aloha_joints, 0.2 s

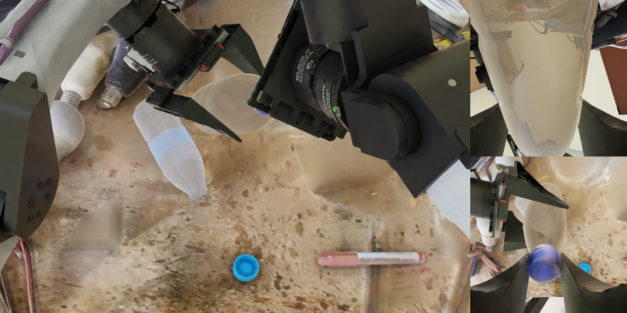R joints 25 74 78 -49 14 42, 317 -97 251, 72 8 -69, -22 -91 -34, 31. L joints -22 141 135 -87 53 -61, 357 -84 162, -34 -72 -60, 71 -61 34, 65. Camera -12 8 703, 49 -12 -86, -6 -99 10
[-0.387, 2.468, 2.356, -1.522, 0.926, -1.056, 0.75, 0.444, 1.299, 1.360, -0.852, 0.237, 0.725, 0.35]

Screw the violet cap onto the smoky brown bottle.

[-0.384, 2.487, 2.389, -1.540, 0.935, -1.047, 0.28, 0.455, 1.323, 1.397, -0.919, 0.310, 1.017, 0.28]
